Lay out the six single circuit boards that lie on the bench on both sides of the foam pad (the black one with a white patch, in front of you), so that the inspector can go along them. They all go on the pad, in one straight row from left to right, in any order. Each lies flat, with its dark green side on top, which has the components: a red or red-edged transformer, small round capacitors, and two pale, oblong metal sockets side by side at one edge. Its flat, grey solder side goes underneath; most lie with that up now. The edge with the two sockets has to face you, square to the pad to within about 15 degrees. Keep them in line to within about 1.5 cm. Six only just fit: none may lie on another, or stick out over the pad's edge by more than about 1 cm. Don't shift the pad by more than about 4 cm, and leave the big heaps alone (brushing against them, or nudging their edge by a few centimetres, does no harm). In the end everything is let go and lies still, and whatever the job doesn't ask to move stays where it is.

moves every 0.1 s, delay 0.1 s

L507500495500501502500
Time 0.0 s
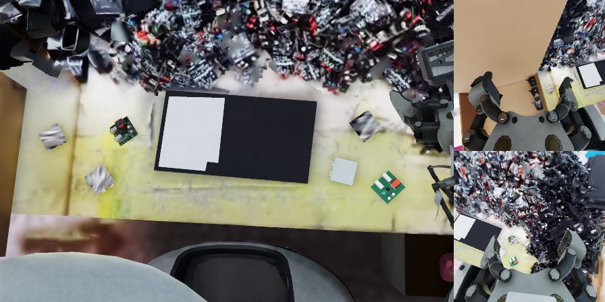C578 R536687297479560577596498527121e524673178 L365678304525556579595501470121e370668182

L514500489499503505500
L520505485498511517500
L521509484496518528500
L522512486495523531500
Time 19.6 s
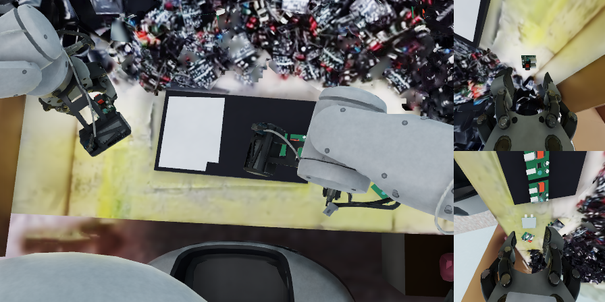C578 R506722272500600500526500597057e570628240 L408723301499600500415499447058e361601278

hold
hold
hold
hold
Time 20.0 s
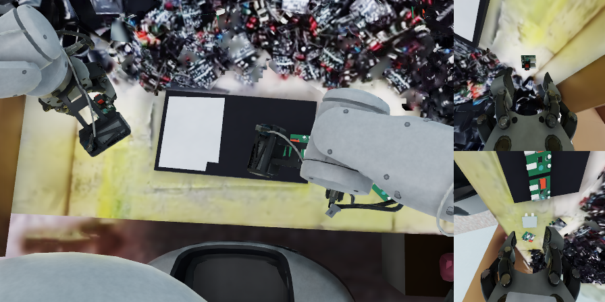C578 R507722272500600500526500597057e571628239 L407723301499600500415499447058e362600278

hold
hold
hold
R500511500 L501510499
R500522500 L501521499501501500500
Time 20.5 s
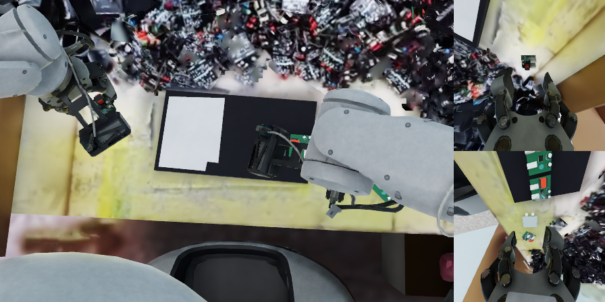C578 R507723272500600500526500596057e570628239 L408724302499600500415499447058e362601278

R501525498 L500525497
R500524498 L499524497
R500517499 L499517499
R500511499 L499511498
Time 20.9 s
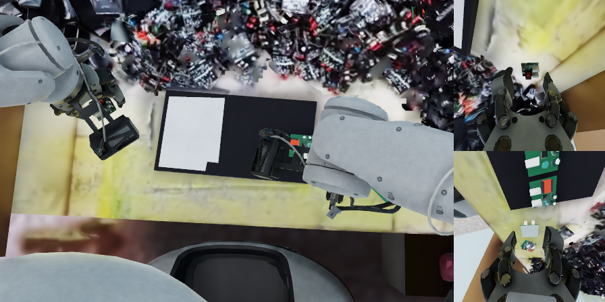C578 R507732271500600500526500596057e569631241 L408732301499600501415500448058e365606279

R500506501500500500467 L500506499499500500466
R500504500500500500467 L500504499499500500466e506499502
R500501500500500500479 L499501500500500500478e505496502
R500500500500500500489 L499500500500501500488
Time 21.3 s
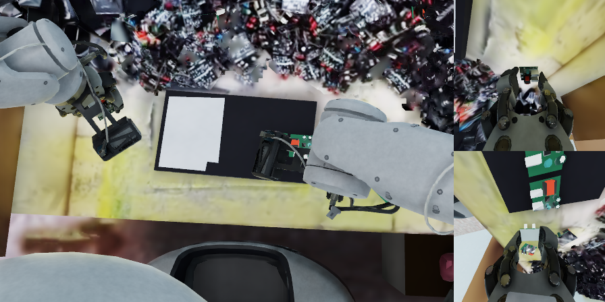C578 R507734271500600500526500596036e568632241 L408734301499600500415500447037e366607280

R499490500500500500489 L500492499500501500488
R498480501500500500489 L502484498500500500488
R489463506501500511490 L514472495501492500490
R481451510501500522490 L525465490501484500490
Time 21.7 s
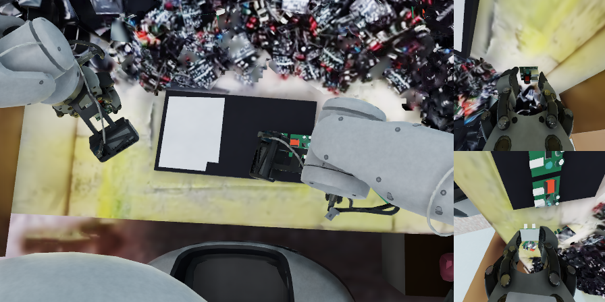C578 R505729271497600499526502597036e570630239 L409730300499600500416499445037e366604280

R479450514502502531490 L536470485500477499490
R476454516502502537490e518484458 L539479484500472499490
R478461515501502538490e512491466 L541488481500470499490
R479467514501503538490 L541494479500470499490
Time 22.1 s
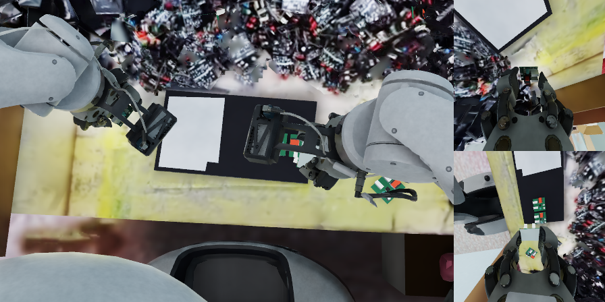C578 R492709275449586500521512597036e577623227 L422720295499600501443500418037e368602280

R482475511500502537490 L536501481499471500490
R485482509500501536490 L531506483499471500490
R491492506499501526490 L519509490500479500490e505524500
R495499501498501516490 L511510493499488500490e500521499
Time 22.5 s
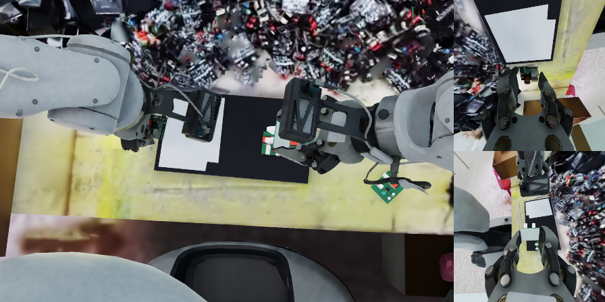C578 R484697279412547503513520597036e578624223 L436720288499600501482500402037e374607282

R497500500499500507490 L505506497499494499490
R500502499 L502502498
hold
hold
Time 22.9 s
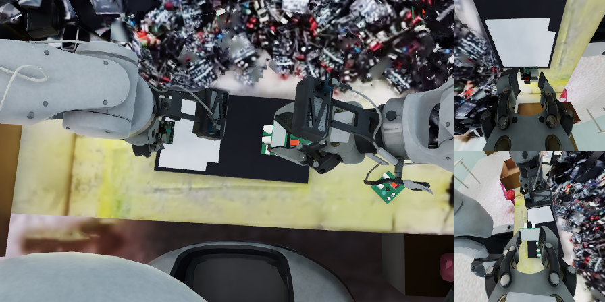C578 R483697279408538502512522597036e577626224 L438722287500600500490500401037e375612281

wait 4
L499508501
L498517501
L498521499
L499520498500500501490
L500514499
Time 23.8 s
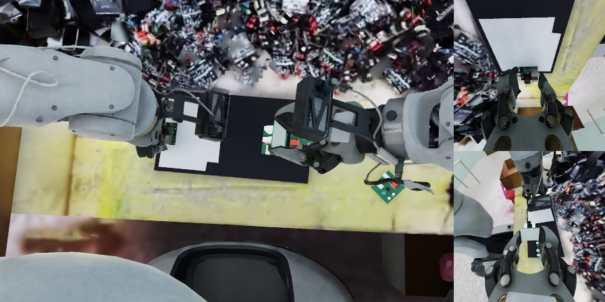C578 R483697279408538502511522597036e577626224 L437728287500600500490500401037e376615281

L500509499
L500505500500500500517
L500503499500500500517
L500501499500500500512
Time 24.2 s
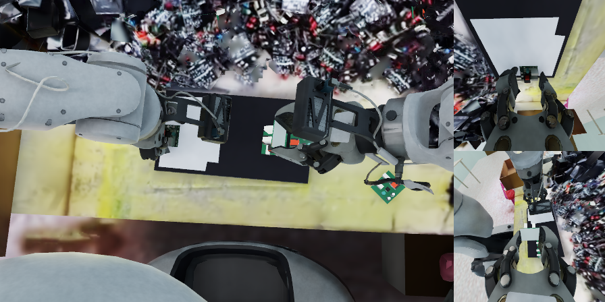C578 R483697279408538502511522597036e577626224 L437731287499600500490500400045e377617281

L500500500
L500490499
L501481499
R497500501504499502490 L504469499500496489500e465490493
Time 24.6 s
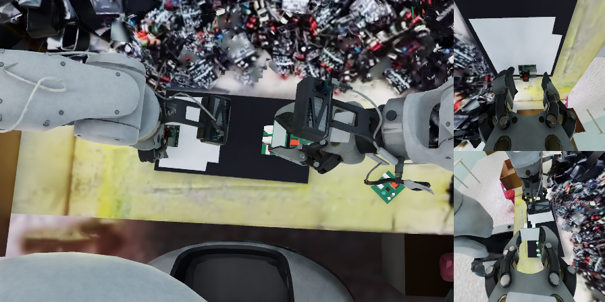C578 R483697279408538502511522597036e577627225 L437729286499600500490500401052e374616280

R495500500509497503490 L506462498499491478500e441491484
R489500499517494506490 L504465496497488470500
R485499499524491508490e495508510 L506469496496487466500
R480499498527491509490e493511511 L504473494493487466507
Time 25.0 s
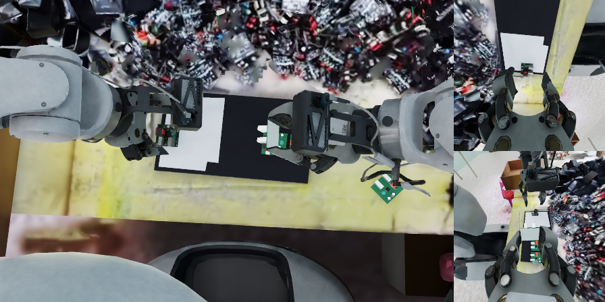C578 R480697280405532503504502600036e576629226 L441715285534594499502498400052e354614273

R478500498528492509490 L505475493492488466507
R475500497529492509490 L506478494490489466505e464522461
R474500497529493509490 L507481494488490466500e475527466
R474499497529494510490 L508484497487490465500
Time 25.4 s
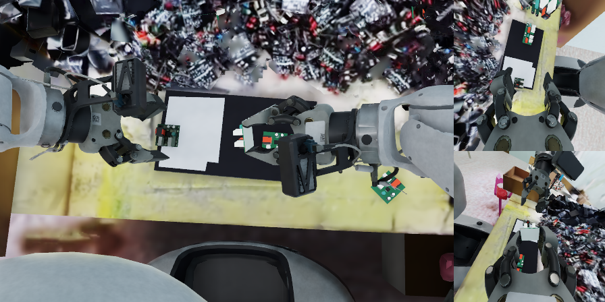C578 R471697280402520503495458591036e572634230 L445704283577564497512480403059e336619259

R475499496529495510490 L509486496487492466500
R479500496528497509490 L510491496486495468500
R483500497528498509490 L512494496486497469500
R489500497520498507490e491517499 L513499498491498479500
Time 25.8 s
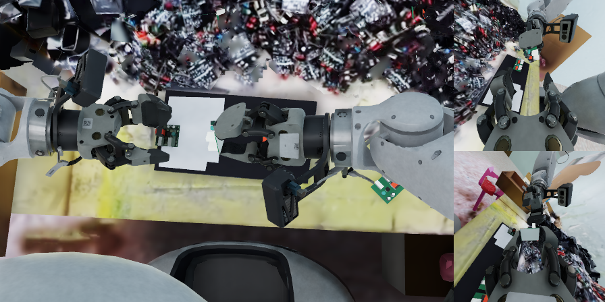C578 R463696280400505503498422563036e568641234 L449696281599517497504456410059e336631254

R492501498511499504490e493513498 L513502498494499488500e516525499
R497500499505500502490 L509499499497500494500e508514498
L503501500
hold
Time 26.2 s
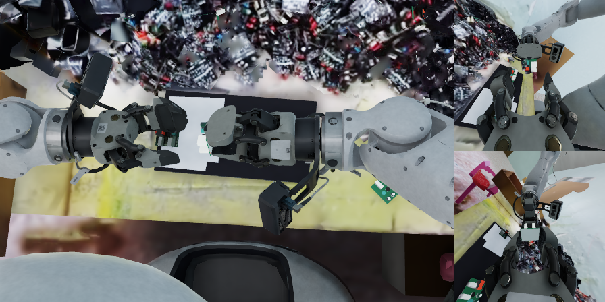C578 R460696279400500502501413550036e565645234 L453696280600500497498449414059e342640254

hold
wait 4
L508500499501500500495
L517500499501500500495
L519499499
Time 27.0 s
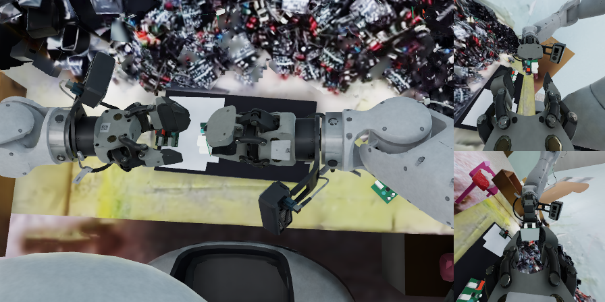C578 R460696279400500502501413550036e565645234 L455696280600501497498450413057e343641254

L517499499
L510500500
L506500500
L502500501500499500469
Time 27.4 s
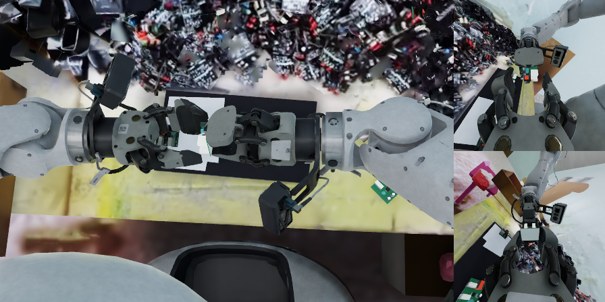C578 R460696279400500502501413550036e566645234 L461696280600500497497450413055e346642256

L502500501500500500469
L500500501500500500481
L499500501500500500488
R500500500500500500523 L499499501500500500488
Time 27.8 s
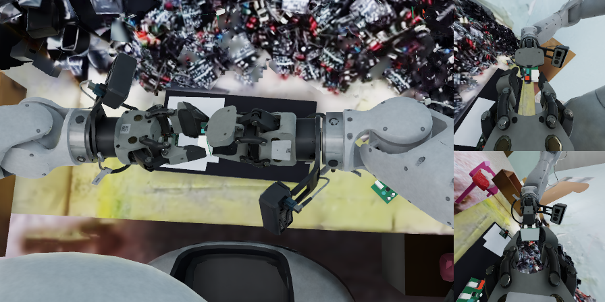C578 R460696279400500502501413550036e566645234 L462696280600500497497450413037e346643256

R501500500500500500523 L499499501500500500488
R510501501500500500516 L491501501
R520502501 L482502501
R535508505497501489500 L475509504505499511490
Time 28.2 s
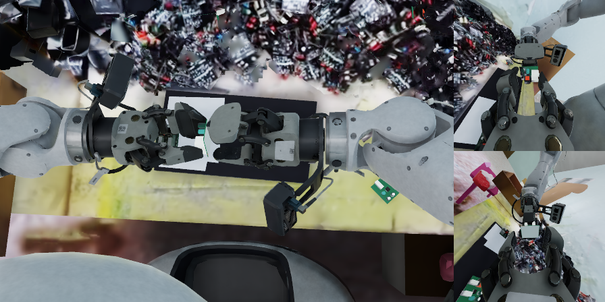C578 R462696279400500501501413549057e567643233 L460696280600500496497450413037e345641256

R546512507494502478500 L473516505509500523490
R549511510493503470500 L480513507512502530490
R547511509492503465500 L488512507513504533490
R545510510492504464500 L494510505512506533490
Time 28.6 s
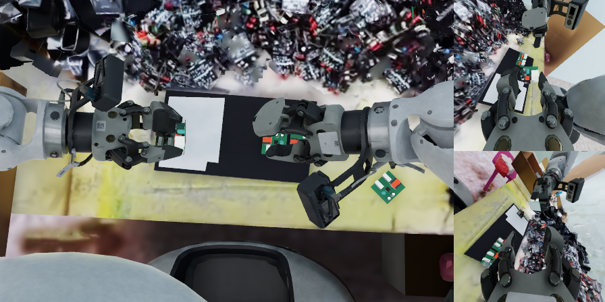C578 R480703281406535502473424559057e574633228 L450704282593537497511465407037e338632255

R544511512493505465500 L496512506512507533490e506486513
R541512513495506465500 L500513505511510533490e517494521
R539513513496507465500 L503513505510511532490
R535513511496507465500 L505513505509512532490
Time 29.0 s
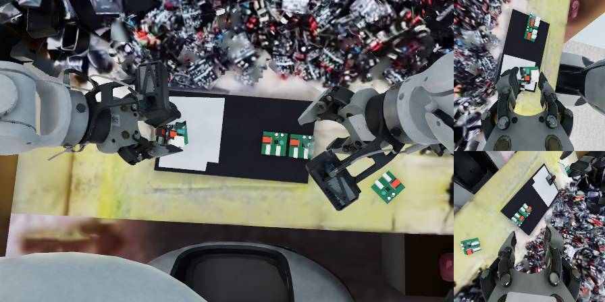C578 R499710284438579501445456571057e577624226 L447712284562578498512487402037e342625262

R532514510496507465500 L504515504507513533490
R524515509497507467500 L504514504505513533490
R523516508499507466500 L504513504504513532490e567503526
R520516507500503475500 L504512503502509522490e550508513
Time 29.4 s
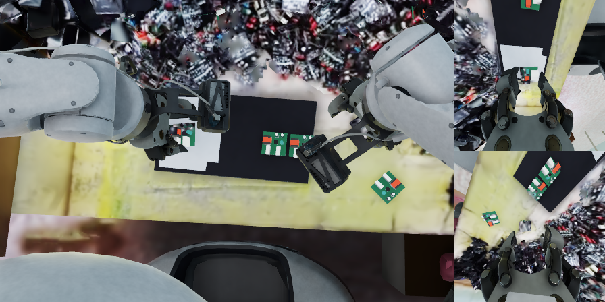C578 R512717287482598500443489581057e574622235 L447719285517599499497499400037e364623276

R515518504499501485500e484490531 L505511501500505512490
R506511501499500495500e491490518 L500507501500502506490
R503501503 L500502499
R500499502
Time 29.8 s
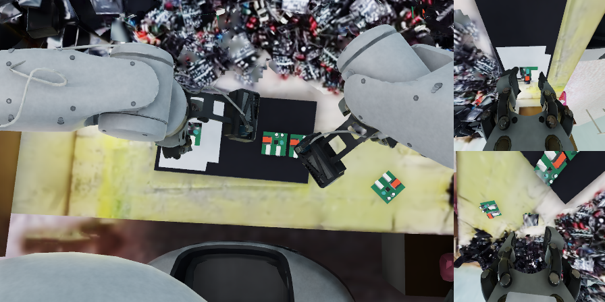C578 R517723289499600500443500582057e569618246 L448722286500600500490500401037e377625279

hold
hold
R500511501 L499509499
R500521501 L500518499
R501525498 L500521499
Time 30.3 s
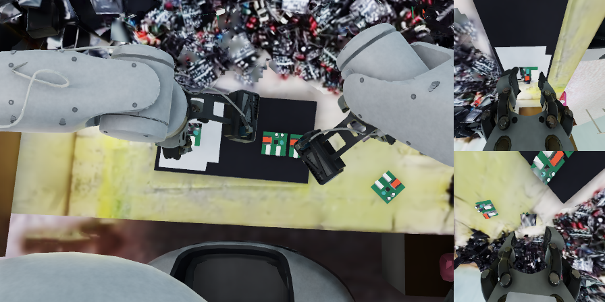C578 R517725290499600501443499582057e568619247 L448724286500600500490500401037e377626279

R500524497e490501514 L500520499
R500517497e490496514 L500514499
R502509499 L500509499
R501504501500499499467 L501505500500501500517
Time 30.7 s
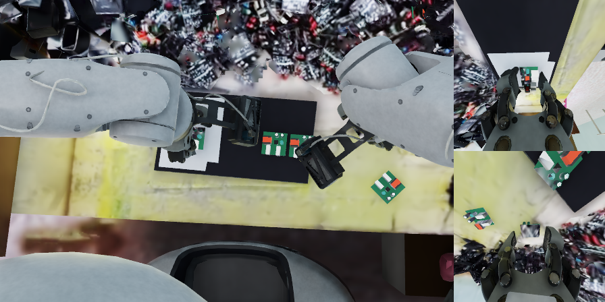C578 R517733289499600500443500582057e565620251 L448731286500600500490500400037e379630278

R500503500500499500467 L500503500500500500517
R500502499500499500479 L500501499500500500512
R501501499500500500490e495490508 L500500500
R499492498499500500490e496485507 L500490500
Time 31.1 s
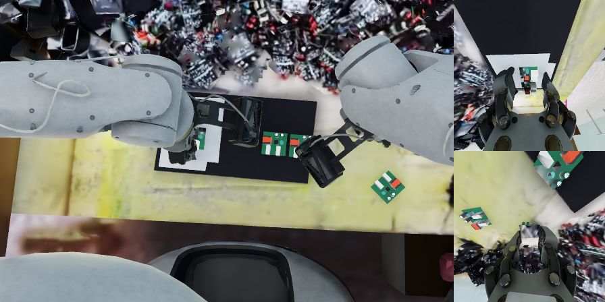C578 R517733290499600500443499582035e565619252 L448732286499600500490500401052e379630278

R497483498499499499490 L500481499
R481470498500503506490 L499470500501507490500
R469463496501508514490 L498464499502515481500
R464465496500513523490 L495467499504519475500e436489482
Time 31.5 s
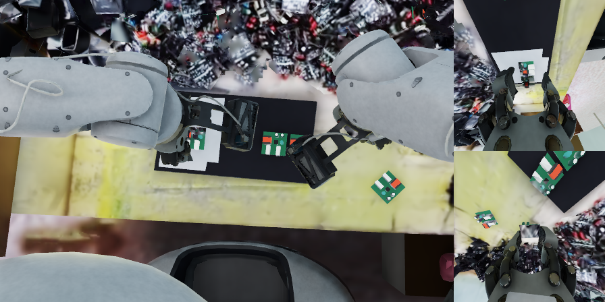C578 R512725288493600499446497584035e566614251 L448723284509600499481501402052e372626277

R463470495497516529490 L497472498505521471500e435496473
R464474494495517530490 L495477495507520470505
R462477493494517530490 L495478496510519471505
R461480490491515530490 L495480494512518471506
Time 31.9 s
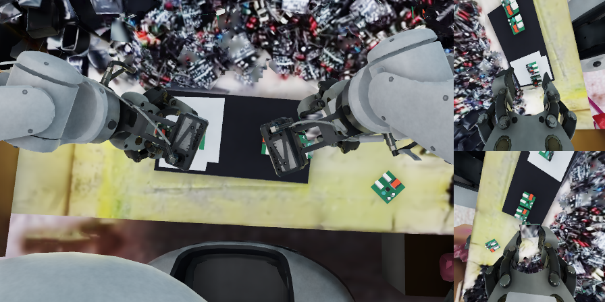C578 R495713286453588501471483594035e572614241 L449711284550586500456525414055e348623268

R460481490489514529490 L496482494513517471500
R461483492487513529490 L496485493515515472500
R461484491486511530490 L497487495517513472500e484514476
R464488491485509530490 L498490494518511472500e492521480
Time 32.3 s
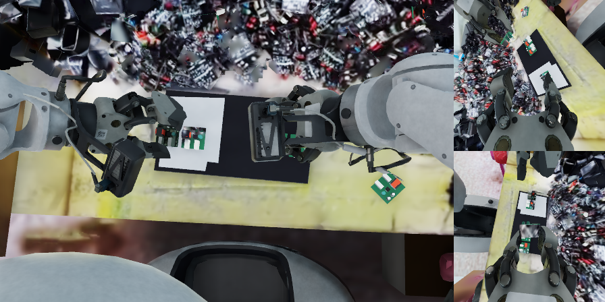C578 R477704283419558502497492600035e573619238 L449702282583555499457563436059e336624257

R466490490484507531490 L500491496519508471500
R471494492483505530490e484535513 L503494496520506472500
R475496492483503529490e480540512 L506496496520504474500
R483499494487502521490 L509499497513502482500
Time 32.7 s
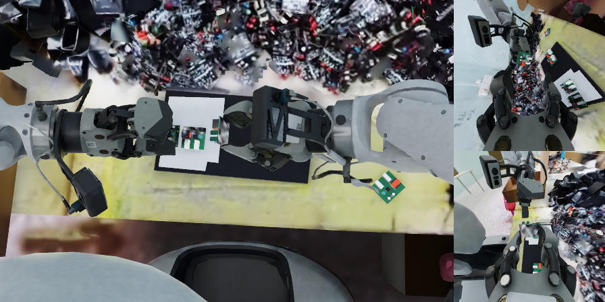C578 R464697281401516503505515599035e568629243 L450696281599515499486592464059e336633252

R489502495491500513490 L511502498507501490500
R494501498496500506490 L507500500503501495500
R497502499 L502501500
hold
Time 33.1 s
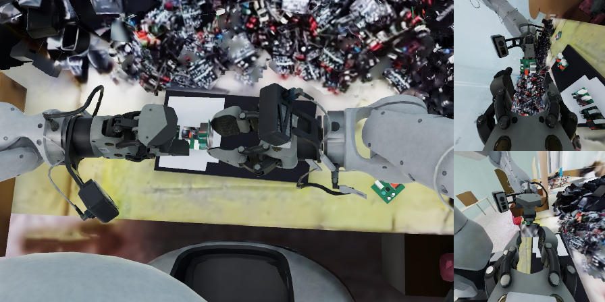C578 R461697280400500503503525597035e563637246 L453696280600501497499596474059e341640253

hold
hold
L509498500501500500495
L517498500502500501495
L518498499
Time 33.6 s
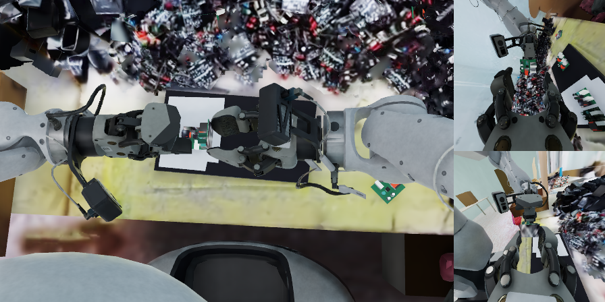C578 R460697280400500503503525597035e563637246 L456696280600501498498597474057e342641253

L516498500
L510499500
L506499500
L503500501500500500469
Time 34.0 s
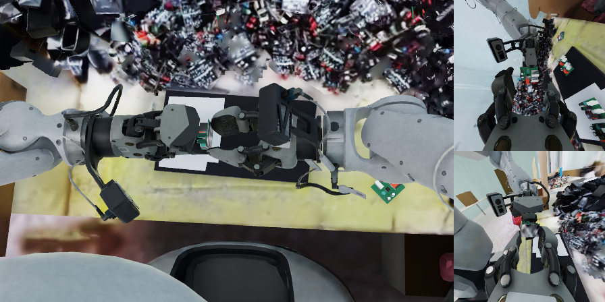C578 R460697280400500503503525597035e563637246 L461696280600501498498597475055e344642255

L502500500500500500469
L500500501500500500481
L499499501500500500488
R501500499500500500524 L499499501501500500488
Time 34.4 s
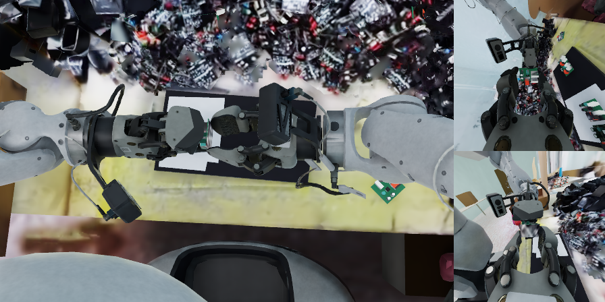C578 R460697280400500503503525597035e563637246 L462696280600501497498597475037e345642255

R502500499500500500524 L500499501501500500488
R511501499500500500517 L491501501
R520501499 L482502502
R536507497505500490500 L479509504491499511490
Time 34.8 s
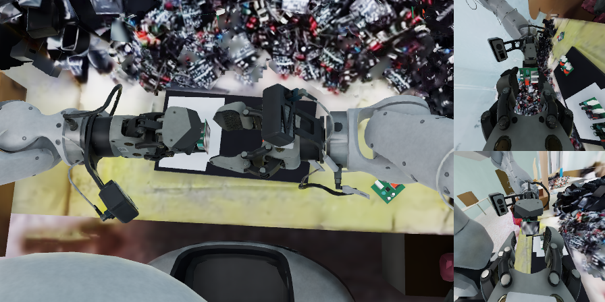C578 R463697279400499502502525597057e565635244 L459696280600501497498597476037e344641255

R546510494511499481500 L482515504483498522490
R548508495517498475500 L490510505481496526490
R545508495520497471500 L497510504480494528490e490480502
R544506495519494470500 L502509503481491528490e497488505
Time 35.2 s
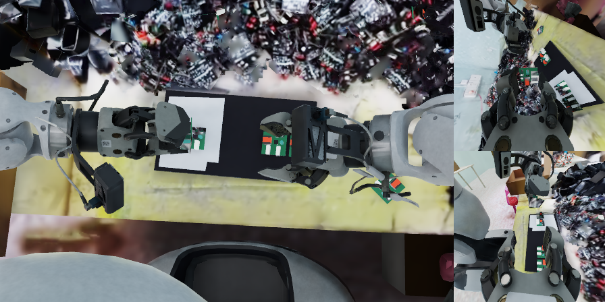C578 R480703276405530500503507600058e573626234 L453703281594534497469582451037e338633255

R544507494518492471500 L504509505482489528490
R542508494517490471500e511486462 L507510504483488528490
R541509493516488470500 L510510504485486527490
R539510492514486471500 L511511502487484527490
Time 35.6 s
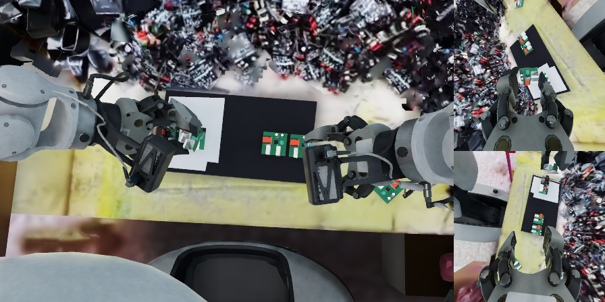C578 R498709272428569500485484598058e579618220 L454710283570571498453545425037e342631260

R537511491512484471500 L511513502488483528490
R534512493510482470500 L512513502489481528490e550517523
R530512492508481470500 L511512503492480528490e557518520
R525513493506480471500 L511512500494480527490
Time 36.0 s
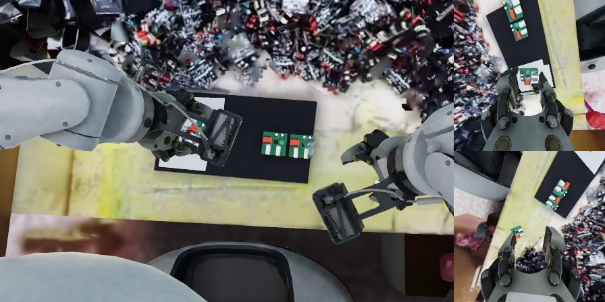C578 R515715268467594500454484587058e580616216 L456716284534594500465512407037e360636269

R521514492503480472500 L509512500496480526490
R512516493501487483500 L507511501498486519490
R506516496500494494500 L504510501500492512490
R506510499 L500506501500496506490e515492506
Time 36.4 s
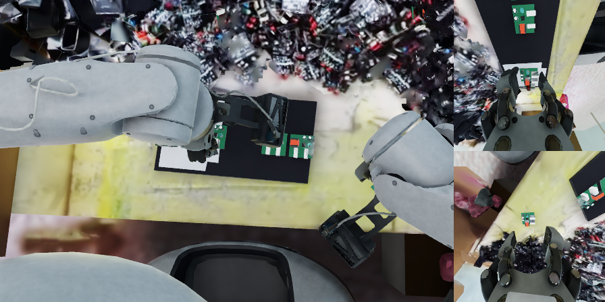C578 R523721265499600500433499574058e578617224 L459721285503600500488500401037e381639274

R502504497 L500503499e505491505
L498500504
hold
hold
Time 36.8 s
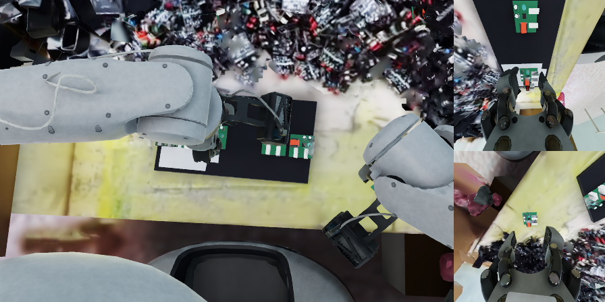C578 R524723265500600500433500574058e578618226 L459722284499600499490499401037e384638275

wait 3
R500511500 L502509500
R500521501 L503518500501500499490
R501524499 L501522498
R500523499 L499521497e507501500
R500517499 L500514498e507497502
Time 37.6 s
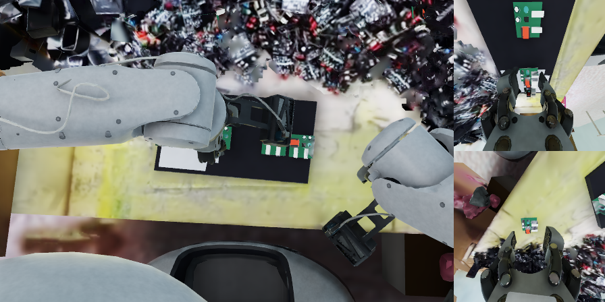C578 R524731265500600501433499574058e577620229 L460729285501600500490500401037e386639274

R501511499 L498508501
R501506499500499500466e497496510 L500504501500499501517
R501503499500500500466e497494510 L500503500500499501517
R501499503500500499479 L500501499500500500512
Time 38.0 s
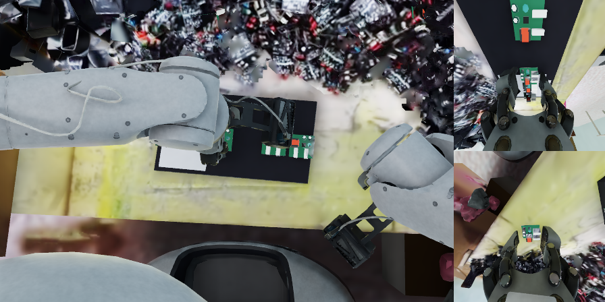C578 R524735264499600500433500574042e575621232 L460732285500600500490500400045e387639274

R501498504500500500486 L499500499e500493503
R498489503500500500486 L498495499e499490505
R497481503500500499486 L497489500
R480474509501489501490 L491482498
